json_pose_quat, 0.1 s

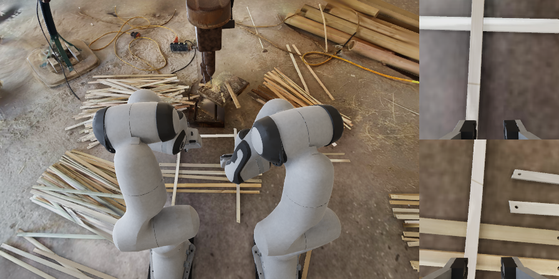R 360 -86 41, 1 0 -100, 9 -100 0, 29. L 453 204 39, 0 0 -100, 8 -100 0, 24. Camera -189 29 1140, 54 3 -84, 2 -100 -2
{"right": {"position": [0.360, -0.086, 0.041], "rotation": [0.001, 0.999, 0.043, 0.004], "gripper": 0.029}, "left": {"position": [0.453, 0.204, 0.039], "rotation": [0.002, -0.999, -0.042, -0.001], "gripper": 0.024}}

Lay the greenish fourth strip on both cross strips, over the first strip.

{"right": {"position": [0.369, -0.154, 0.051], "rotation": [0.000, 0.986, 0.167, 0.000]}, "left": {"position": [0.449, 0.131, 0.052], "rotation": [0.002, -0.986, -0.168, 0.000], "gripper": 0.026}}
